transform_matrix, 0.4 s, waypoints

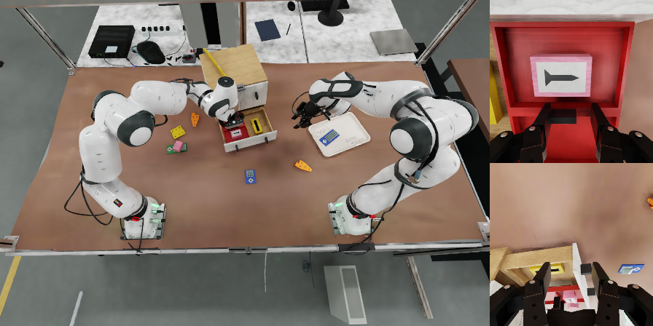R 422 -259 160, -4 50 -86, -100 -7 0, 54. L 442 75 97, 1 -1 -100, -28 96 -1, 46. Camera -274 -8 1192, 41 1 -91, -1 -100 -2
right matrix: 0.063 -0.997 -0.038 0.422 -0.862 -0.074 0.501 -0.259 -0.503 0.002 -0.864 0.160; gripper: 0.054
left matrix: -0.961 -0.275 0.009 0.442 -0.275 0.961 -0.008 0.075 -0.007 -0.010 -1.000 0.097; gripper: 0.046

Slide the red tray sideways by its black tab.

right matrix: 0.063 -0.997 -0.040 0.423 -0.862 -0.074 0.501 -0.259 -0.502 0.003 -0.865 0.159
left matrix: -0.960 -0.280 -0.001 0.443 -0.280 0.960 0.001 0.067 0.001 0.001 -1.000 0.133; gripper: 0.050
